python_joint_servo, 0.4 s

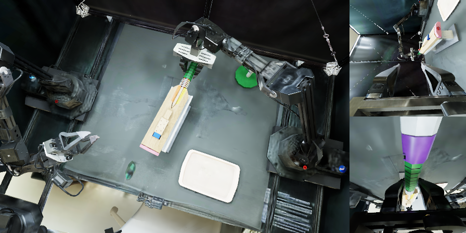R joints -29 38 -32 16 91 70, 182 4 121, -30 1 -96, -15 -99 4, 29. L joints -79 7 39 71 108 -49, -157 240 248, 60 -80 1, 0 -1 -100, 62. Camera -204 -40 936, 24 7 -97, 26 -97 0
right.servo_j([-0.504, 0.667, -0.562, 0.279, 1.587, 1.227])
right.gripper.move(0.029)
left.servo_j([-1.387, 0.115, 0.679, 1.231, 1.894, -0.856])
left.gripper.move(0.062)

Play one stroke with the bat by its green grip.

right.servo_j([-0.500, 0.679, -0.561, 0.286, 1.593, 1.223])
right.gripper.move(0.000)
